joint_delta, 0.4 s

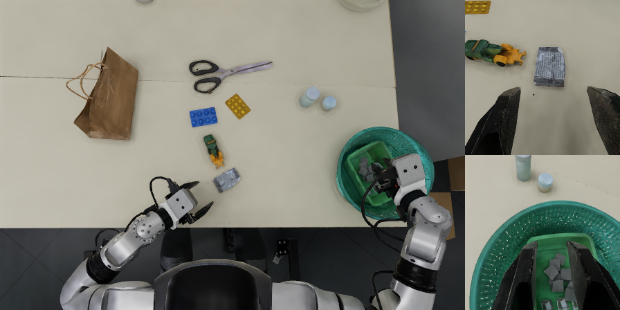R joints 19 -82 -43 3 48 42 50, 262 -369 171, 72 17 -67, 35 -93 14, 22. L joints -2 46 -20 -53 -37 50 -8, 197 28 67, 49 -71 -50, -81 -58 3, 54. Camera 163 4 855, 17 -6 -98, 0 -100 6

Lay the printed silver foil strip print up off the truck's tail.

R500500500500500500500501 L520526510493500428491500
